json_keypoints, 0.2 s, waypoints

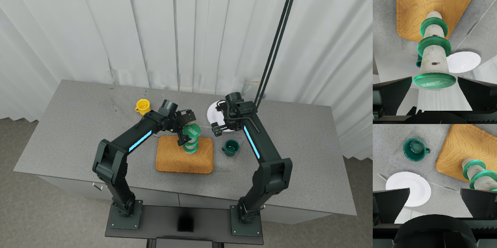R 337 -168 292, 21 10 -97, -37 93 1, 85. L 338 12 258, 20 -57 -80, 95 32 1, 85. Camera -150 -9 1169, 50 3 -87, 5 -100 0
{"right": {"points": [311.5, -179.1, 408.9, 356.2, -216.5, 291.6, 317.8, -118.9, 292.8]}, "left": {"points": [313.3, 80.7, 353.8, 387.2, 29.3, 258.7, 287.9, -4.4, 257.6]}}

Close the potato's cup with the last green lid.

{"right": {"points": [312.3, -178.8, 409.1, 356.5, -217.0, 291.7, 317.9, -118.3, 292.9]}, "left": {"points": [301.0, 110.4, 373.4, 376.2, 59.2, 278.9, 276.0, 24.6, 277.4]}}
